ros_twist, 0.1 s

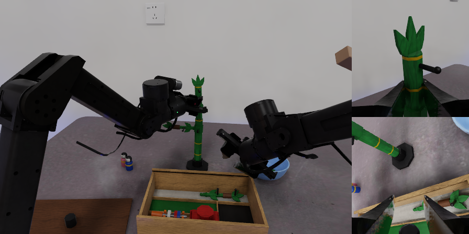R 368 -78 130, 63 40 -67, -13 -79 -60, 34. L 514 23 252, 83 -56 3, -56 -83 3, 20. Camera -195 -17 478, 92 14 -38, 15 -99 0

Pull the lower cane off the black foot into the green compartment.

right_twist: {linear: {x: 0.045, y: 0.024, z: -0.010}, angular: {x: -0.37, y: -0.88, z: 0.76}}
right_gripper: {position: 0.036}
left_twist: {linear: {x: 0.000, y: 0.000, z: 0.000}, angular: {x: 0.00, y: 0.00, z: 0.00}}
left_gripper: {position: 0.007}
